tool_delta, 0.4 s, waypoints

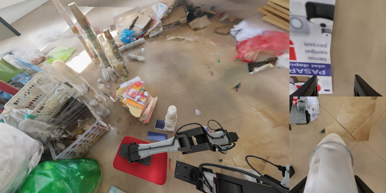R 406 635 -95, 14 96 23, 83 1 -55, 48. L 308 913 85, -6 100 -4, -45 -7 -89, 43. Camera 964, -14 86 49, 99 16 0

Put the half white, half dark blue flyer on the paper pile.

R500500500500500500483 L511496496505501504499
